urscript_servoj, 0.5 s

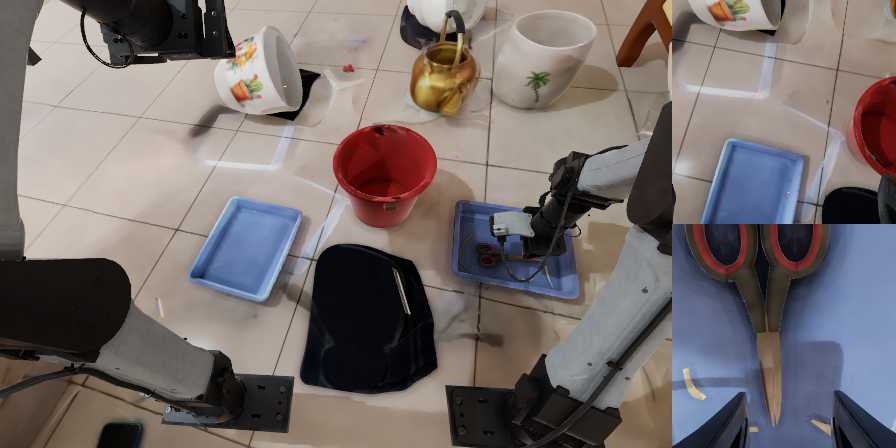R joints -21 126 67 -29 0 -104, 338 -357 49, 3 -1 -100, 99 -11 3, 43. L joints 1 96 123 -76 0 1, 400 236 495, 65 0 -76, 0 -100 0, 98. Camera -3 0 712, 51 11 -85, 6 -99 -9
servoj([-0.3581, 2.1906, 1.1683, -0.5110, 0.0051, -1.8198]) # right
rq_move(143) # right
servoj([0.0126, 1.6792, 2.1424, -1.3221, 0.0079, 0.0097]) # left
rq_move(1) # left

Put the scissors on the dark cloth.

servoj([-0.3518, 2.2730, 1.1411, -0.4510, -0.0009, -1.8221]) # right
rq_move(141) # right
rq_move(0) # left
